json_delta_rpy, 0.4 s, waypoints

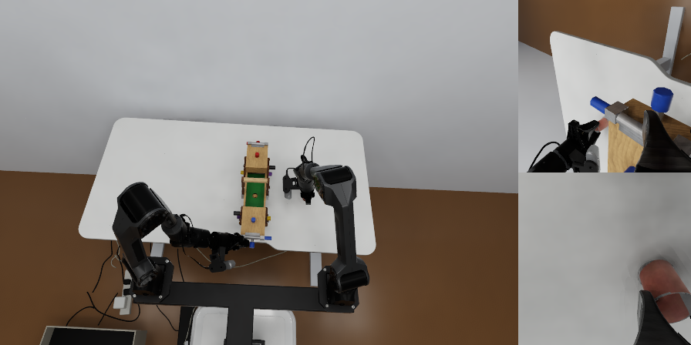R 371 -231 45, 1 -17 -99, 100 4 0, 30. L 114 17 171, 13 -70 -70, 0 70 -71, 29. Camera -146 -27 1200, 47 0 -89, 5 -100 2

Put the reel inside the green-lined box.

{"right": {"position": {"x": 0.0, "y": -0.3, "z": 15.7}, "rotation": {"roll": -0.1, "pitch": 0.0, "yaw": 0.0}, "grip": 0.00}, "left": {"position": {"x": 0.1, "y": 0.0, "z": -0.1}}}
